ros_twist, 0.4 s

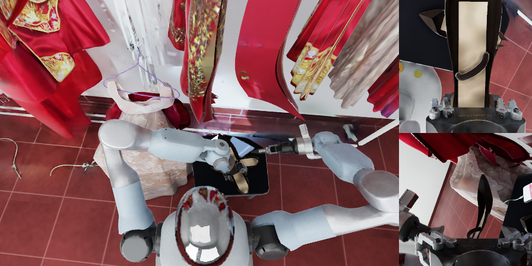R 352 -231 751, 2 92 -39, 33 -38 -87, 103. L 254 -172 678, -10 -40 -91, 32 -88 35, 62. Camera 2 5 1747, 41 0 -91, -2 -100 -1

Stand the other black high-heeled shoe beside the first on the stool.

right_twist: {linear: {x: 0.000, y: 0.000, z: 0.000}, angular: {x: 0.00, y: 0.00, z: 0.00}}
right_gripper: {position: 0.104}
left_twist: {linear: {x: 0.029, y: -0.012, z: -0.109}, angular: {x: -0.17, y: 0.59, z: 1.04}}
left_gripper: {position: 0.022}
